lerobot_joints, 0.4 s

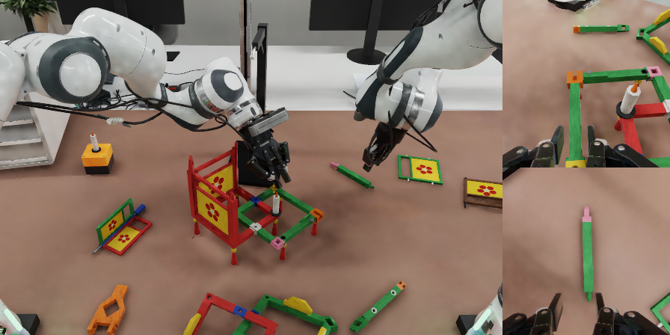R joints 49 15 -28 -140 42 164 -57, 510 -358 94, 21 15 -97, 64 -77 2, 37. L joints -38 49 -10 -78 -42 119 119, 406 -89 113, -50 -50 -71, -68 74 -4, 26. Camera -502 0 817, 81 -1 -59, 0 -100 1
{"right_j1.pos": 49.4, "right_j2.pos": 14.9, "right_j3.pos": -27.8, "right_j4.pos": -139.7, "right_j5.pos": 42.4, "right_j6.pos": 164.0, "right_j7.pos": -56.9, "right_grip.pos": 43, "left_j1.pos": -38.4, "left_j2.pos": 49.2, "left_j3.pos": -9.7, "left_j4.pos": -78.5, "left_j5.pos": -42.3, "left_j6.pos": 119.2, "left_j7.pos": 119.3, "left_grip.pos": 30}

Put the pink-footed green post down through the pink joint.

{"right_j1.pos": 45.8, "right_j2.pos": 16.5, "right_j3.pos": -25.6, "right_j4.pos": -137.7, "right_j5.pos": 46.1, "right_j6.pos": 163.0, "right_j7.pos": -62.3, "right_grip.pos": 43, "left_j1.pos": -38.4, "left_j2.pos": 49.5, "left_j3.pos": -9.7, "left_j4.pos": -78.1, "left_j5.pos": -42.3, "left_j6.pos": 119.0, "left_j7.pos": 119.3, "left_grip.pos": 31}
